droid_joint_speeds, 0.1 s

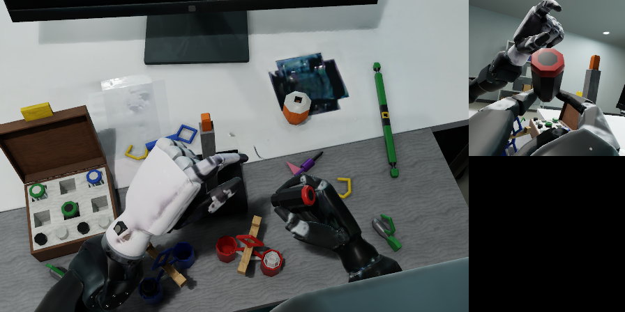R joints -10 -18 31 -17 26 -8 -13, 375 -40 215, 16 90 41, 96 -25 16, 17, tips 3 91 172, 5 133 184, -7 91 119, -27 92 121, -46 95 119. L joints -36 33 -31 -20 28 -11 15, 379 19 317, 14 -96 -23, 22 -20 95, 35, tips 14 101 164, 16 159 170, 22 103 108, 41 105 108, 58 110 104. Camera 107 80 868, 47 -10 -88, -20 -98 0

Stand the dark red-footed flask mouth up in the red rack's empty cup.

[-0.08, 0.31, -0.23, 0.16, 1.07, 0.06, 0.62, 0.94, 0.000, 0.000, 0.000, 0.000, 0.000, 0.000, 0.000, 0.000, 0.000, 0.000, 0.000, 0.000, 0.000, 0.000, 0.000, -0.10, 0.15, -0.22, -0.01, -0.04, 0.10, 0.16, 0.64, 0.000, 0.000, 0.000, 0.000, 0.000, 0.000, 0.000, 0.000, 0.000, 0.000, 0.000, 0.000, 0.000, 0.000, 0.000]
